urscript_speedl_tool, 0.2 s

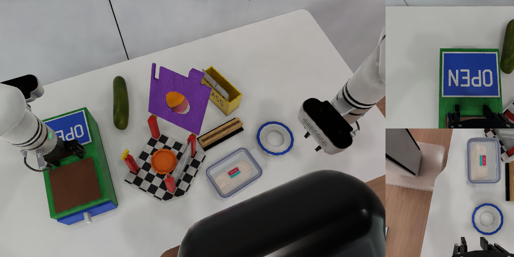R 282 633 259, 0 100 0, -52 0 85, 33. L -288 651 222, -4 99 10, 94 0 34, 51. Camera 767, 0 91 41, 100 0 0

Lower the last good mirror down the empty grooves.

speedl(in_tool([0.000, 0.000, 0.000, 0.00, 0.00, 0.00]), a=5) # right
rq_move(117) # right
speedl(in_tool([0.001, 0.001, 0.011, 0.00, 0.00, 0.00]), a=5) # left
rq_move(46) # left
